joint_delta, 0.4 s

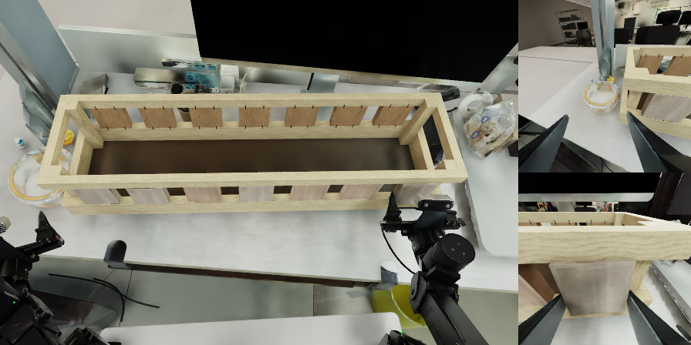R joints -22 67 14 41 -21 -6, 340 -371 133, 98 1 -22, 1 -100 1, 77. L joints 54 36 18 3 34 8, 238 461 186, 92 31 -25, 32 -95 -1, 87. Camera 0 -2 892, 46 -2 -89, 1 -100 3

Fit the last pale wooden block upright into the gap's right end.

R511641467757508532459 L500500500500500500501
